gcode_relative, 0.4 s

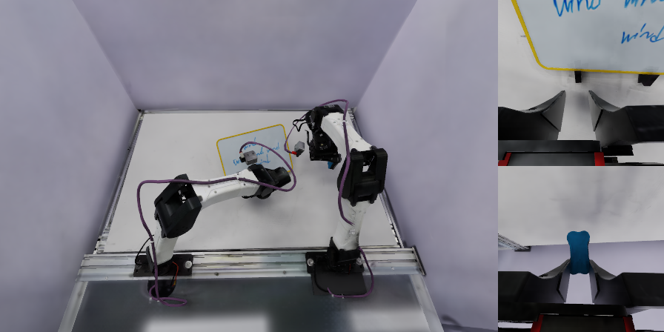R 368 -346 129, -6 -37 -93, 99 -13 -1, 33. L 272 -6 73, 62 25 -74, 36 -93 -2, 41. Camera -109 9 853, 52 -1 -85, -2 -100 1

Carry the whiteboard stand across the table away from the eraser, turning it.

T1 G91 G1 X0.0 Y0.0 Z0.0 A0.0 B0.0 C0.0 S22.8
T2 G91 G1 X5.7 Y3.3 Z-20.3 A-1.2 B4.5 C0.3 S42.2
